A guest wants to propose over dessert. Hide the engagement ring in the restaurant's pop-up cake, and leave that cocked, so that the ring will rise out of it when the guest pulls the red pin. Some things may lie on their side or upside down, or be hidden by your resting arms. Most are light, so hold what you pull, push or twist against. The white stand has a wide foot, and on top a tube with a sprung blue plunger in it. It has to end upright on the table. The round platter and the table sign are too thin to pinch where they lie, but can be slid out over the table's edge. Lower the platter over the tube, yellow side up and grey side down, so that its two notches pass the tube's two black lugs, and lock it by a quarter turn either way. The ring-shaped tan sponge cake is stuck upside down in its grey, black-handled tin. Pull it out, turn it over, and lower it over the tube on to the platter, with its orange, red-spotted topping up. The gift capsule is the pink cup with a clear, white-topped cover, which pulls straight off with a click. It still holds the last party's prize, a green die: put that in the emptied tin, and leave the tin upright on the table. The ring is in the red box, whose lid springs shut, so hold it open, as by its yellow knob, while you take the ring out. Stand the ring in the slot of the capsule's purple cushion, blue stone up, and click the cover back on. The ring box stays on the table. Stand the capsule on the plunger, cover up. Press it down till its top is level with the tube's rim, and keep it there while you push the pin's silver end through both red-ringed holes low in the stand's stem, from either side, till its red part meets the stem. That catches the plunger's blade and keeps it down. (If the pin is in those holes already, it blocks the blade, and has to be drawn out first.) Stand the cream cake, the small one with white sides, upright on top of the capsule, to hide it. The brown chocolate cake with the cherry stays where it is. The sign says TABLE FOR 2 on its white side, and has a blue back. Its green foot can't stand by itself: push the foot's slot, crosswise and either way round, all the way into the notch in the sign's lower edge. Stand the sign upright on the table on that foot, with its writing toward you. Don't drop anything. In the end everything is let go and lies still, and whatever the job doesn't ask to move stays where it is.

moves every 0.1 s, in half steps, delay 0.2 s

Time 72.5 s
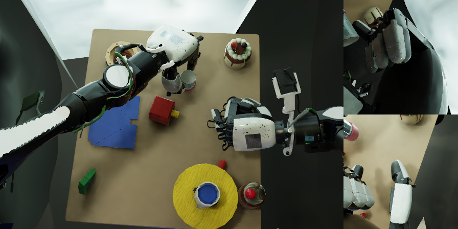C572 R539704323478591534593509536058 L517700341564565460555497584031

R480512511510488507500 L554494485499552496490
R484514509510486510500 L547494486497548497490
R487524501507486507500 L537506487496536498490
R486534494504486504500 L530518488497528500490
R489524494501492501500 L522524491499516501490
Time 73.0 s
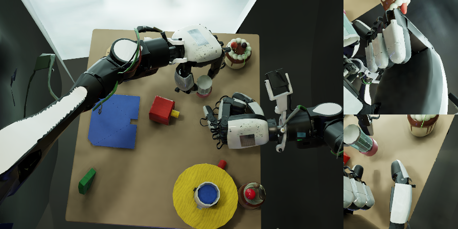C572 R535706326469586540589510545058 L526700337545563437583496556031

R492512497 L513524493499506499490
R496502498 L506524497
L499524499
L499516501
L500506500
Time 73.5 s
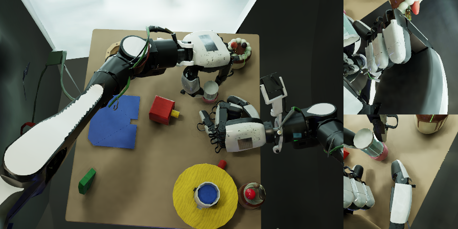C572 R534709325467586539587511549058 L529705337541563434587496550031

hold
hold
hold
R494504514
R488508525
R482510533
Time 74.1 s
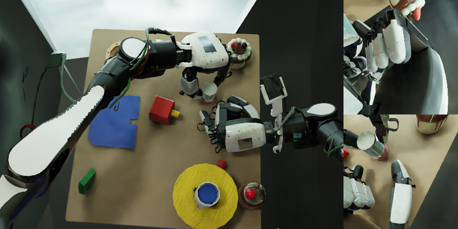C572 R534710326468586539587511548058 L529706337541562433587496550031

R475510534
R475510534
R475514534
R481512521
R486510508
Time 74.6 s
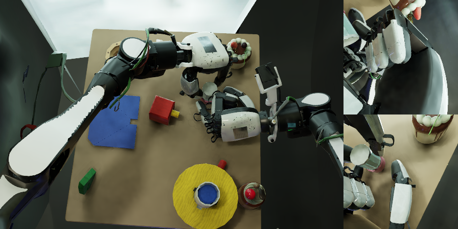C572 R531711334467586540587511548058 L529706336541562433587496550031

R492508500
R493508498
R492508497
R492508497
R494506497
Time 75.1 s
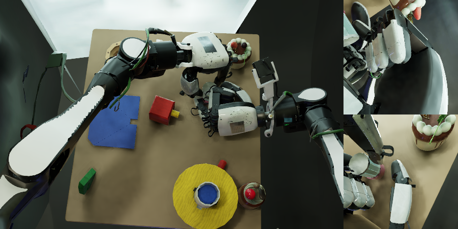C572 R530711335467585540587511548058 L529706336541562433587496550031

R494506497
R496506496
R497506497
R496506496500498500460
R497504497500498500460
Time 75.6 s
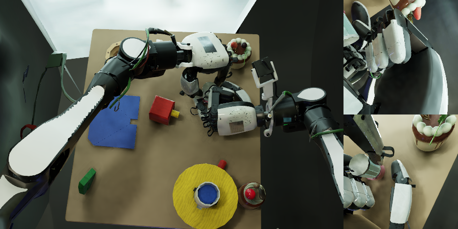C572 R530711335467585541587511548053 L529706336541562433587496550031

R497504494499498499460
R506500500499500499466
R506500500500500500466
R504500499500500500466
hold
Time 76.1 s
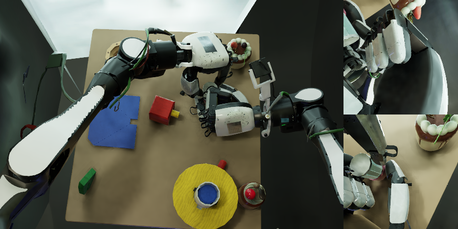C572 R529712335467585540587511549039 L529706336541562433587496550031

R504500499
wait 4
L500492500
L500482500
L500470500
L501458501
R501500504 L501446504
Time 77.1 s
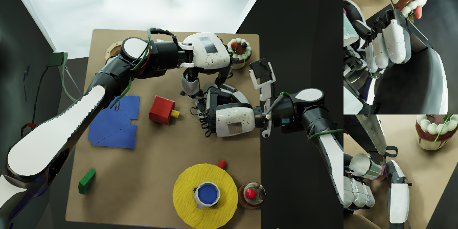C572 R529712334466585539586512549039 L529705335539563433587498549031

R503502506 L504438507
R507506504 L507444507499498493490
R510512505500502494490 L508454506499498493490
R513518502500502492490 L511462503497498491490
R514520503499502490490 L513464505499500490490
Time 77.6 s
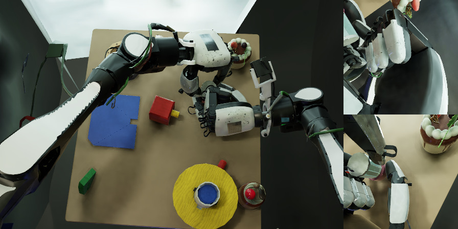C572 R527709334462583540585515551039 L528701336537565434587500549031

R514522503499504490490 L513466505499498490490
R513522502499504490490 L511466503497498491490
R513524502497504491490 L511470503497500491490
R514528501496504490490 L510476502499500493490
R514532498496502487490 L510482499
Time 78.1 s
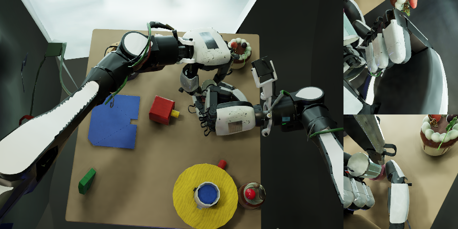C572 R527707335460582541585516551039 L528699336538565434587499549031

R513536496495502486490 L507488499
R513536496495502486490 L507490499
R514538495495502486490 L507492499
R513540493495502486490 L506494497
R513542493495502486490 L506496497
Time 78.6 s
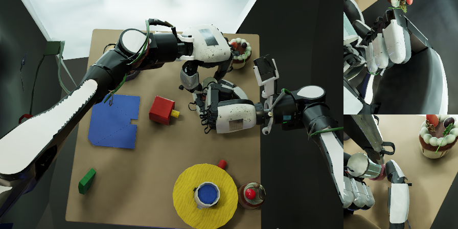C572 R527706336460581542585516550039 L528698337539564434587498549031

R513542493495502486490 L506498497
R513542493495502486490 L504498499
R513542493493502484490
R513544493493502484490
R513544493493502484490
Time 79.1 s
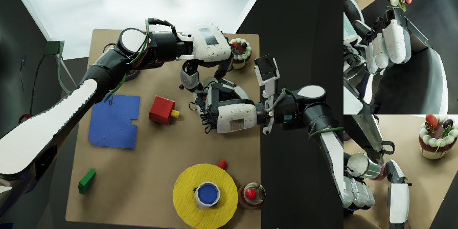C572 R527705336459581542585516551039 L528697337539564434587498550031

R512544492493502484490
R512544492493502484490
R513544493493502484490 L500510500500498500490
R513544493493502484490 L499520499500494500490
R512544492492502486490 L499528499500492500490
R509542492493502487490 L497536497500492503490
R506540492495502488490 L494532497498496504490
R503536492495500488490 L493534498498496504490
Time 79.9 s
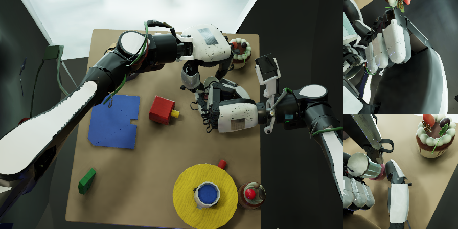C572 R529706336461582542585515550039 L529698337544562435585495553031

R502534493496500490490 L492536500498494504490
R500532492496500490490 L489538500497494506490
R499530493497500491490 L486538502490494504490
R499526493496500493490 L486538505483494502490
R499524493496500493490 L486538508482494501490
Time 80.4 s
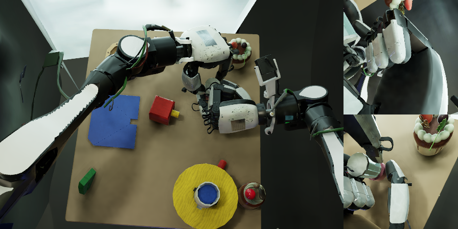C572 R530708336464583542586513549039 L530700337547559434583496556031

R497524494497500494490 L485538511482494501490
R497522491497500494490 L486536508488494505490
R497520491497498494490 L486536505497496508490
R495518488496498496490 L486534502501498510490
R493518490 L483532502503496509490
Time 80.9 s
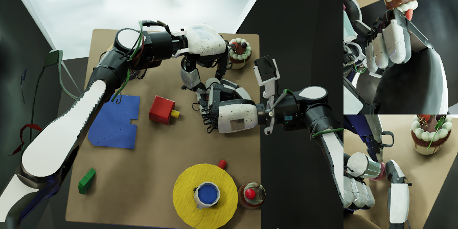C572 R530709336466584542587512548039 L530701338551547428582499558030

R493518490 L483532502503496509490
R493516490 L482532501500498508490
R492512491 L486526499501498507490
R496506496 L489518502503498506490
R497500497 L491512503
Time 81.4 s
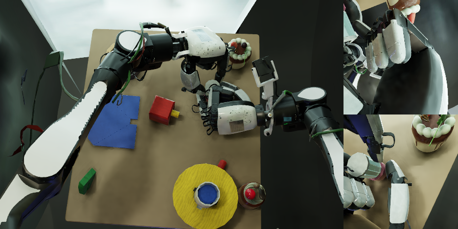C572 R530711336467585541587511548039 L530704337550548428582501558030

R496498498 L493508504
R496498498 L494508503
R496498498 L494506503
L494506503
L494506503
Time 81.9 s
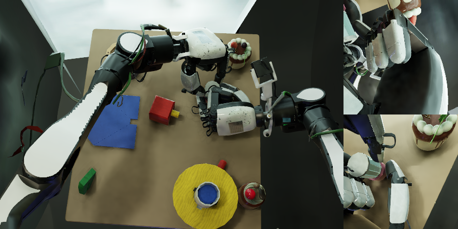C572 R530712335467586540587511548039 L530704337551548428581501558030

L496506501
L496504501
L496504501
L496504501
L496504501
L497504500
L497504500
L497504500
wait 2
R500500500500498500514
R500500500500498500513
R500500500500500500511
R503500500500500500506
R503498500500500500505 L502498496
L506498492
R504500502510504502500 L506498492
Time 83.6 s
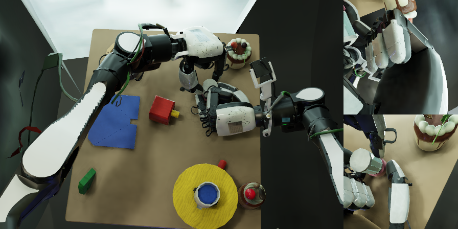C572 R529712335467585540587511549040 L528705339551550430580501560030

R504498499517506503500 L504500493
R507498499518510505500 L504500496
R510496499518510505500 L503500497
R511496500511506503500
R511498503
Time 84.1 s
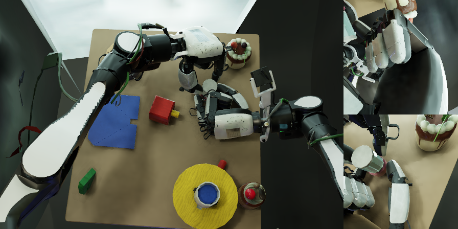C572 R529712334466579552588507547041 L528704338551549430581501559030

R511496506
R511496506
R511496506
R511496506
R510496505
R508496506
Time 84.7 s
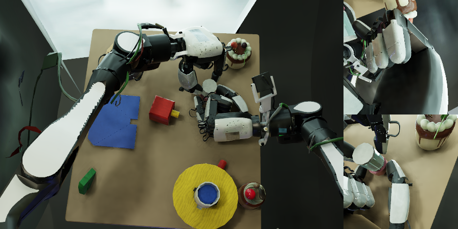C572 R529712334466578552588507547041 L528704338551549430581501559030

R508498506
R505498506
R504498504
R504498504
R503498503
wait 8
R494500503
R488498505
R488500508
R491498511
R490498507
R490498504
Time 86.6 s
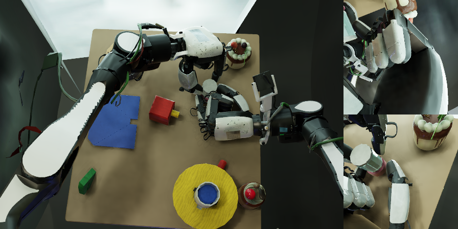C572 R530712335467578553589507546041 L528704338551549430581501559030

R491498503
R490498501
R491498503
R490498501
R492500500
R494500500
R496498498
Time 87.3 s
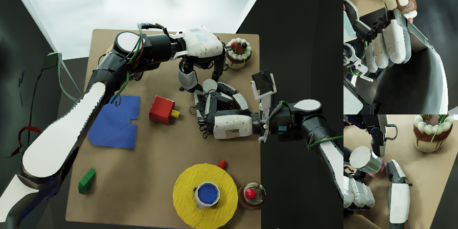C572 R529712336467578553589506546041 L528704338551549430580501559030

R496498498
hold
hold
R499500499499498501460
R499500499499498501460
R499500499500500500466
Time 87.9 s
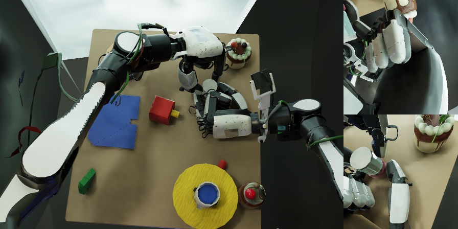C572 R529712336467578553589507546039 L528704338551549430580501559030

R500500500500500500466
R500498500499500501466
R500500500
hold
hold
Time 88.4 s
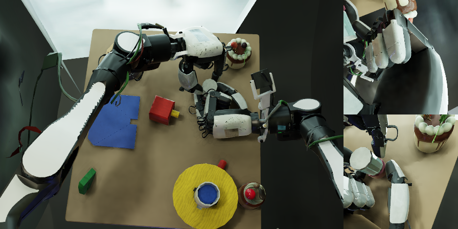C572 R529712336466578553589507546039 L528704338551549430581501559030

hold
L500494500
L500488500
L501486499
L504482499
L504478499
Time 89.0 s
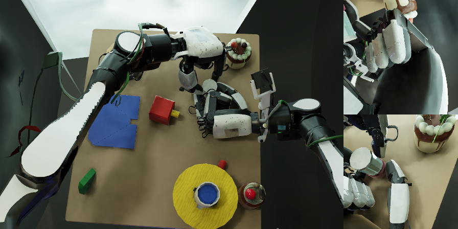C572 R528712335466578552588508546039 L528704338550550430581502559030

L506478500
L504482502
L501484501
L499486501
L498482504
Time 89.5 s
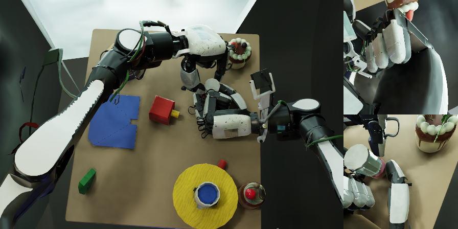C572 R528712335466578552588508546039 L529701337550549429581502558030

L498482504
L498484504
L500484503
L499482501
L500484503
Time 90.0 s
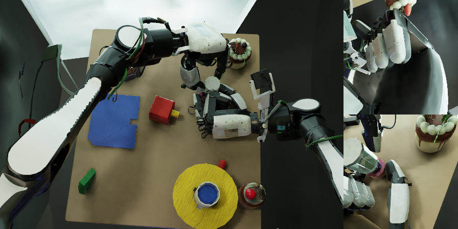C572 R528712335466578552588508546039 L529698337551548429581502559030

L500490503
L498494504
hold
hold
hold
